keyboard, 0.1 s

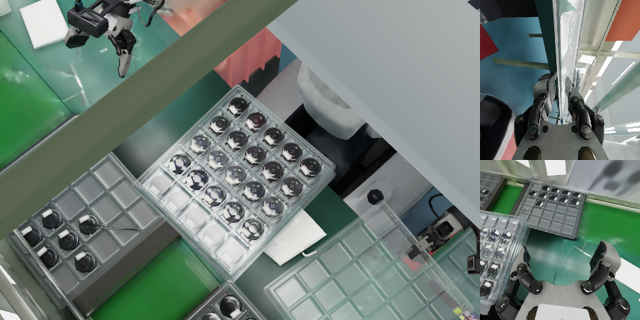R -291 943 541, -43 55 -72, -86 1 52, 121. L 370 1146 198, -80 22 -57, -18 -98 -12, 13. Camera 1150, 0 94 34, 100 0 0

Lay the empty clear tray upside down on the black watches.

L> f1 s1 x13
